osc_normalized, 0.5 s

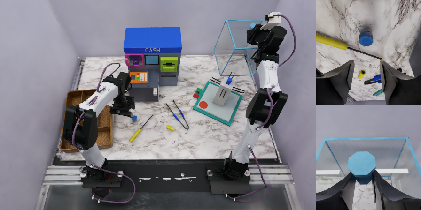R 632 -447 328, 100 5 -1, 5 -100 -3, 26. L 299 174 100, 1 -1 -100, 99 -14 1, 43. Camera -160 21 979, 49 1 -87, 0 -100 -1

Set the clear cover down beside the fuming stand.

[0.043, 0.001, -0.090, -0.002, 0.043, 0.006, 1.00, 0.000, 0.000, 0.000, 0.000, 0.000, 0.000, -0.04]
